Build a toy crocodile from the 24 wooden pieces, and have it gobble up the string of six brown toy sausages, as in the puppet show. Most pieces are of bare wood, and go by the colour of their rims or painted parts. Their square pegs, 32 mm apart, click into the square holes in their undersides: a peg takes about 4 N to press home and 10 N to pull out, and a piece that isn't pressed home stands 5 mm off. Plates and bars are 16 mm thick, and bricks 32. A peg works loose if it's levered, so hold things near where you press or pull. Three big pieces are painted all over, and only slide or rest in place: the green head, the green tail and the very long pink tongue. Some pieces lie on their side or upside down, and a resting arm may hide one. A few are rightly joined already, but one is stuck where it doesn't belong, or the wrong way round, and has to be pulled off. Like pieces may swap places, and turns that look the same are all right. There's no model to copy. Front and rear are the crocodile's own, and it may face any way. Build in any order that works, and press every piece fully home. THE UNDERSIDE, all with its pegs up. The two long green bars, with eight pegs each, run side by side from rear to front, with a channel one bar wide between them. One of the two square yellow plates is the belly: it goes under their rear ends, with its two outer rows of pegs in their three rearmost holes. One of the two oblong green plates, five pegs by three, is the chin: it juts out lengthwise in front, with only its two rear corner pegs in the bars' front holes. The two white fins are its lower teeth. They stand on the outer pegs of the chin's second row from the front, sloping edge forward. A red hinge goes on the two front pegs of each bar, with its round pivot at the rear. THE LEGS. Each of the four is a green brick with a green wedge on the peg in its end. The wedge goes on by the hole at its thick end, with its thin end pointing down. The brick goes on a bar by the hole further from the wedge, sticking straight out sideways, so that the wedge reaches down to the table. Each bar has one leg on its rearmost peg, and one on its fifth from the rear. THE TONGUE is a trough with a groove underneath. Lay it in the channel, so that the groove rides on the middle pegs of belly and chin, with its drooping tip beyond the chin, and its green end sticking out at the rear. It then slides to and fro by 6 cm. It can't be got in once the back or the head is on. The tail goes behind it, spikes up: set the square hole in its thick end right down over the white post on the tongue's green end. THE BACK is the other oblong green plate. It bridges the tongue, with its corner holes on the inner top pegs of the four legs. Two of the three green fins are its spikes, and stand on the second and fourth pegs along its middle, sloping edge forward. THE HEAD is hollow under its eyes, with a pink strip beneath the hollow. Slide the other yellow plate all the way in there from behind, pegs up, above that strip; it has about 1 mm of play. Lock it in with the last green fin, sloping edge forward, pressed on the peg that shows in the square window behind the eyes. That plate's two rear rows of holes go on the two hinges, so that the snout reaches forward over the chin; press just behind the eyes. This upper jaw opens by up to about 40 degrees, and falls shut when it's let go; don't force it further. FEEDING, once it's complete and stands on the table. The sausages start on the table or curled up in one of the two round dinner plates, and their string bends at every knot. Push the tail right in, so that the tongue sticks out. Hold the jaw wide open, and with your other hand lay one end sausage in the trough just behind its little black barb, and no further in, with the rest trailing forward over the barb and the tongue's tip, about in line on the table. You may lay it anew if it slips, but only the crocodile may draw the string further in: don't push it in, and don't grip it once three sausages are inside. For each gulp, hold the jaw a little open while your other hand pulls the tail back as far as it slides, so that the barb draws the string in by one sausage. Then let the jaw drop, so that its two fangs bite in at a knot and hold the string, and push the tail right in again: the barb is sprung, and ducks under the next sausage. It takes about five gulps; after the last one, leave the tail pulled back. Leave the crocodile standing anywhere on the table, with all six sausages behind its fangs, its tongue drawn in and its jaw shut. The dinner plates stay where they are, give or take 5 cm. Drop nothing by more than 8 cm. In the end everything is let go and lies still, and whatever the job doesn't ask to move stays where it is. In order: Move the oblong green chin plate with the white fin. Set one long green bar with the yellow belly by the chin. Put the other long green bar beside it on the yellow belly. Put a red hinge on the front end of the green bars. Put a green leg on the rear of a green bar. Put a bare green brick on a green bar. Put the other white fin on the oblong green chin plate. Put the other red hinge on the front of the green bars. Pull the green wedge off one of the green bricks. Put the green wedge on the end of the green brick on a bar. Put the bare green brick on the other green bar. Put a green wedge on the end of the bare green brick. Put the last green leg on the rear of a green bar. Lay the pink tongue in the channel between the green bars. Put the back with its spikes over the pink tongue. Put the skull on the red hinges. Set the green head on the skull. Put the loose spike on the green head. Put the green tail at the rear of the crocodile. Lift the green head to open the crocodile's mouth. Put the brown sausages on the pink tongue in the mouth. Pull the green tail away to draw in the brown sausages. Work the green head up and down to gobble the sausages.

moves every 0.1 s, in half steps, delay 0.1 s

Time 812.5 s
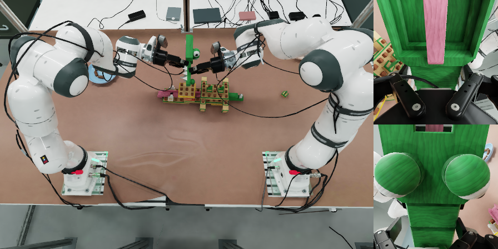C565 R496706417403512481500586550088e603615354 L501703425596513476499413450082e398620354

R484516514
R488514512
R491510509
R497504507500502500460
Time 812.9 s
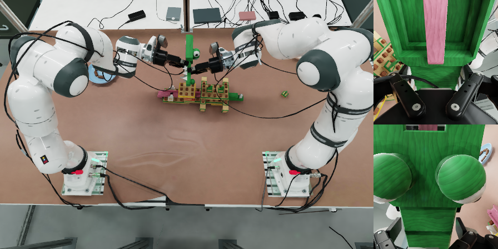C565 R494708418403512481501587550088e602616355 L501703424596513476499413450082e398620354

R501498504500502502460
R504496501500502502460
R506498501500502500460 L504494497
R506498501500502500460 L503494495
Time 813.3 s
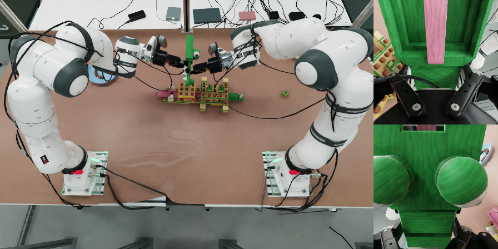C565 R493709419402512481501587550078e601616356 L501704425596514477501413450083e398620354

R506498501500502500460 L503494495
R506498501 L503494495
R506498501 L503494495
R506498501 L503494495
R506498501 L503494495
R506498501 L503494495
R506498501 L503494495
R506498501 L503494495
R506498501 L503494495
R506498501 L503494495
R506498501 L503494495
R506498501 L503494495
R506498501 L503494495
R506498501 L503494495500502498514
